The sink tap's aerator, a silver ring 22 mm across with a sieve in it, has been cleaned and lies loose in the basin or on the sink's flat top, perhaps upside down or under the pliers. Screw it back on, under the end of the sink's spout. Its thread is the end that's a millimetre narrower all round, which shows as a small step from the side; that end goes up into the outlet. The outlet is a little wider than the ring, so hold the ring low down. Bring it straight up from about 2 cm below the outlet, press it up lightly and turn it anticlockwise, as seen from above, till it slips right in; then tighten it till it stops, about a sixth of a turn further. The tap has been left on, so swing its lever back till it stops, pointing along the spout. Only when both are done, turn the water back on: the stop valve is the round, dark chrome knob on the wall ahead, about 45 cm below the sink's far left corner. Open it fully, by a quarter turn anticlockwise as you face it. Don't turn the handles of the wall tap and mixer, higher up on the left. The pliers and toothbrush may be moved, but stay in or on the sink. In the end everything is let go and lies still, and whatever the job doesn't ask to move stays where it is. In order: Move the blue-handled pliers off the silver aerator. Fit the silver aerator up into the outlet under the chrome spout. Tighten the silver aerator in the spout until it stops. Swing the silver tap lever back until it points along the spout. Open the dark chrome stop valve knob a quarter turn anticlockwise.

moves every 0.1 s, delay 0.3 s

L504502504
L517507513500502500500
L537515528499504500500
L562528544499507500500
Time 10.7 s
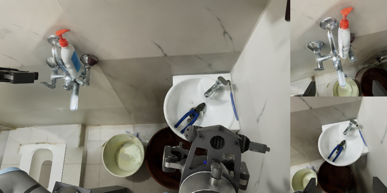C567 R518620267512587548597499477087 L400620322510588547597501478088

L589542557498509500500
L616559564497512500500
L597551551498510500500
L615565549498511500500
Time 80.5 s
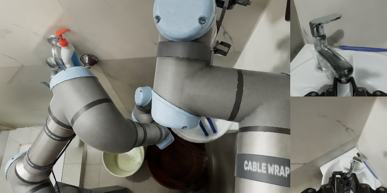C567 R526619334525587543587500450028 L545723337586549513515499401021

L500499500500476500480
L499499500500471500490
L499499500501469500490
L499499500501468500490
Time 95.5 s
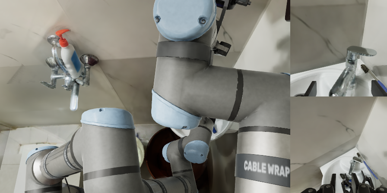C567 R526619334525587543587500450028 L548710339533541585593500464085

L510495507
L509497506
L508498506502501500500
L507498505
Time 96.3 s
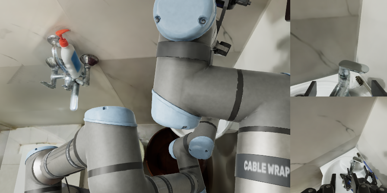C567 R526619334525587543587500450028 L553706343535537586593500463085

L504500503
L503500502
L503500502
L503500502
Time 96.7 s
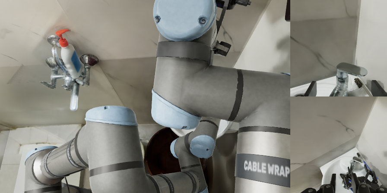C567 R526619334525587543587500450028 L555705344535536586593500462085

L504500502
L504500502
L504501502
L504501502501501500500
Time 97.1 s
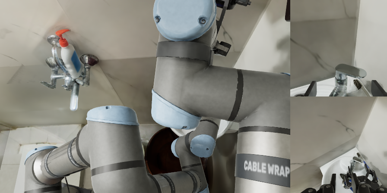C567 R526619334525587543587500450028 L556705344536536586592499462085

L503501502
L503501502
L503500502
L503500501
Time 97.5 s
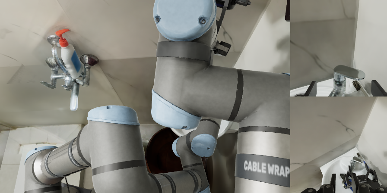C567 R526619334525587543587500450028 L557705345536535586592499462085

L502500501
hold
hold
hold
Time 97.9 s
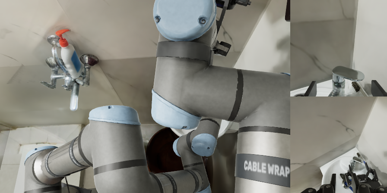C567 R526619334525587543587500450028 L557705345537535586592499461085

hold
L502501505
L504501511
L506501514
L506501518
L506500521
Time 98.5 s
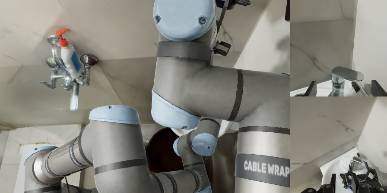C567 R526619334525587543587500450028 L558705346537535586592500461085

L504500519
L502500517
L499500514
L497500508
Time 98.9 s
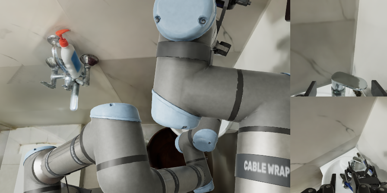C567 R526619334525587543587500450028 L559705350537535586592499461085

L495500504
L493500500
L491500497
L490500496
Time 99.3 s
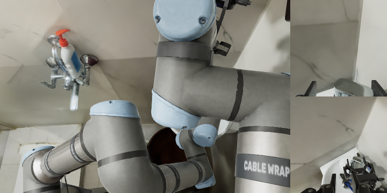C567 R526619334525587543587500450028 L559705353537535586592500461085

L489498495
L488497496
L487497496
L485496497
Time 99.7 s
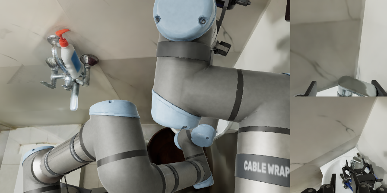C567 R526619334525587543587500450028 L558706353537535586592500461085

L484496497
L483495498
L483495498
L484495498
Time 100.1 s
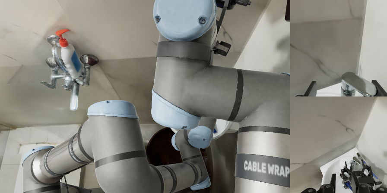C567 R526619334525587543587500450028 L555706351537535586592500460085

L485495499
L489495502501508499500
L492496505501516499500
L496496507501523500500
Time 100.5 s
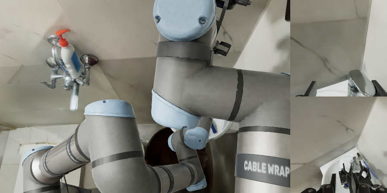C567 R526619334525587543587500450028 L551706351537535586592500461085

L498496508500528500500
L499496508500529500500
L500496508500528500500
L499496506501521499500
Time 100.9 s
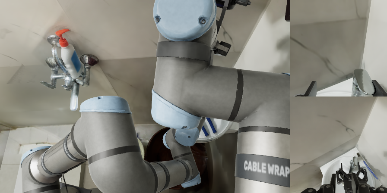C567 R526619334525587543587500450028 L550706352546535582587500451085

L498496504501514499500
L498496503501508499500
L498498502500504500500
L498499502
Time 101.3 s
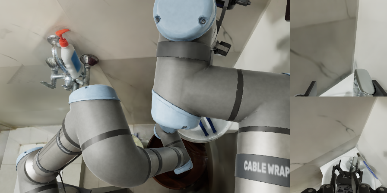C567 R526619334525587543587500450028 L550706354563535569574500433085

L497499502
L497499502
L497499502
L498499499
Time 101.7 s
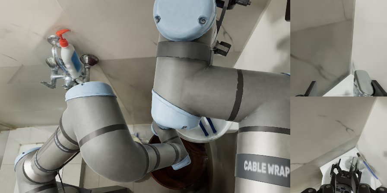C567 R526619334525587543587500450028 L550705354567534566570500429085

L498499495
L497498492
L495496490
L495495489
L495493488
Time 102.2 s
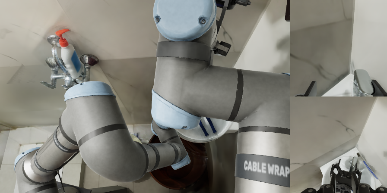C567 R526619334525587543587500450028 L549705353567535566570500429085

L496494490
L494491489
L492488488
L492488489
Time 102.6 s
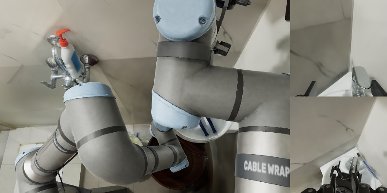C567 R526619334525587543587500450028 L548705351566535566570500429085

L492485490
L492484490
L494487493
L496490495
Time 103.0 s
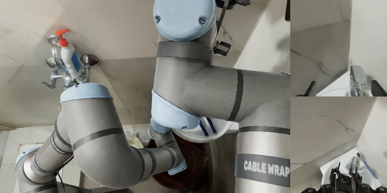C567 R526619334525587543587500450028 L546703349566535566570500429085

L498493496
L499496498
L500497498
L500498499
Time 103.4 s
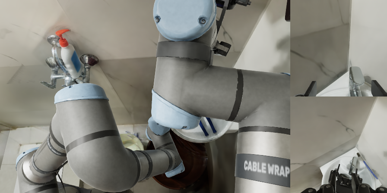C567 R526619334525587543587500450028 L545700347566535566570500429085

hold
hold
hold
hold
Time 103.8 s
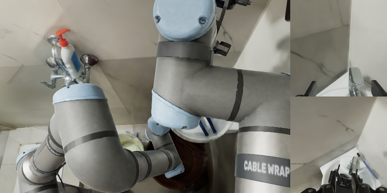C567 R526619334525587543587500450028 L544699347566535566571500429085

hold
L499501501
L494503502501499498500
L487507505502499497500
L476511507503499496500
L465517509504499494500
L455520511506498493500
L444521511507498492500
L434522510508498491500
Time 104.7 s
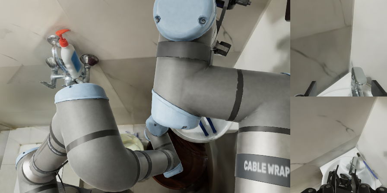C567 R526619334525587543587500450028 L542700348567532567571499430085

L425521508509497490500
L416519505511497489500
L409516501512497489500
L404512496513496489500
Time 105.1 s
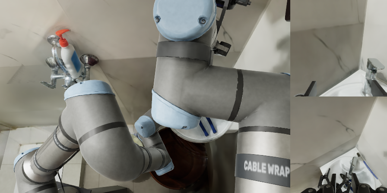C567 R526619334525587543587500450028 L530704350568524570572498431085

L401508491513496489500
L399504486513496489500
L400501482513496490500
L403497479513496490500
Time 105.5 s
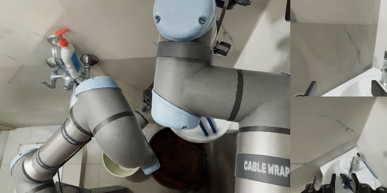C567 R526619334525587543587500450028 L509708351567511573574497432085

L408494476513496491500
L415492475512496492500
L424491475511496493500
L435491477510496495500
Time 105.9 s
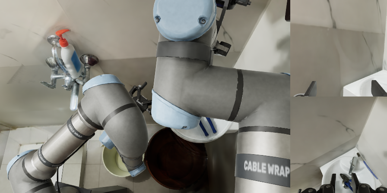C567 R526619334525587543587500450028 L485708348565497576576498435085

L448492480508497496500
L462494485506498497500
L476496490504499498500
L486498494
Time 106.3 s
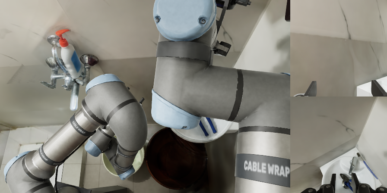C567 R526619334525587543587500450028 L466706342562485577578499437085

L492500497
L496501498
L498501499
hold
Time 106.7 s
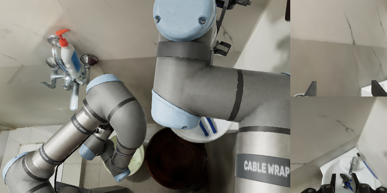C567 R526619334525587543587500450028 L459705339561481577579500438085

hold
L504506502498500501500
L512520508496499501500
L525544515492499502500
